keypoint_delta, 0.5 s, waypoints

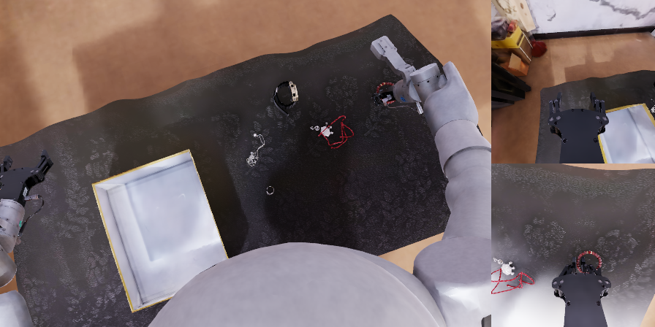R 362 1183 405, -14 96 26, 88 0 48, 13. L -452 929 177, -11 60 79, 99 -2 16, 69. Camera 1194, 0 98 18, 100 0 0

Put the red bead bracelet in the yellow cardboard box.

R502502498512500505489500493 L500500500
